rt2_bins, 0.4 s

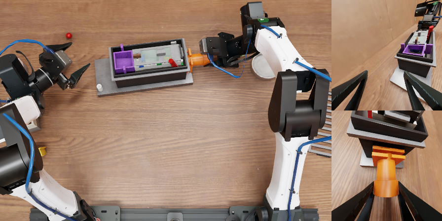R 477 -101 53, 8 66 -75, 97 14 22, 43. L 441 279 129, 71 -67 -21, -70 -65 -29, 74. Camera 28 35 895, 31 -1 -95, 0 -100 1

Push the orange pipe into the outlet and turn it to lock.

0 129 125 129 124 125 128 248 128 128 128 128 128 128 53
